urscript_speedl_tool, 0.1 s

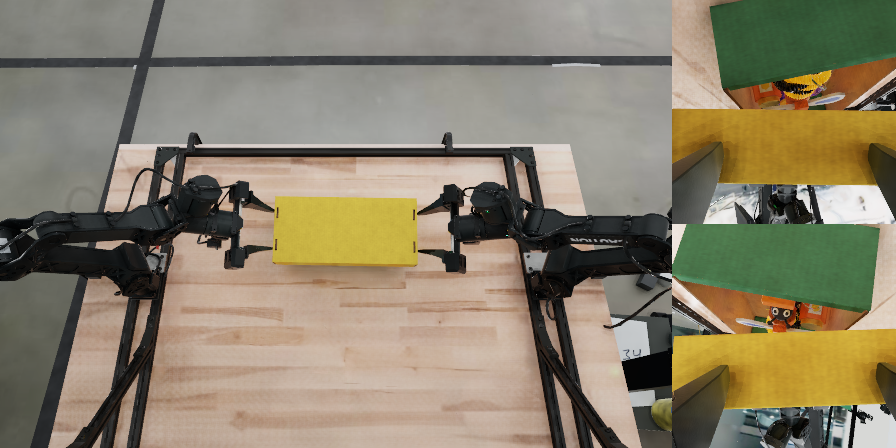R 178 927 395, -84 52 13, -3 21 -98, 80. L -160 926 403, 85 51 9, 2 -20 98, 79. Camera 1047, -1 91 41, 100 1 0

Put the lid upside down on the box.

speedl(in_tool([0.016, -0.030, 0.003, -0.08, -0.02, 0.13]), a=5) # right
rq_move(0) # right
speedl(in_tool([0.013, 0.027, 0.008, 0.10, -0.01, -0.17]), a=5) # left
rq_move(0) # left
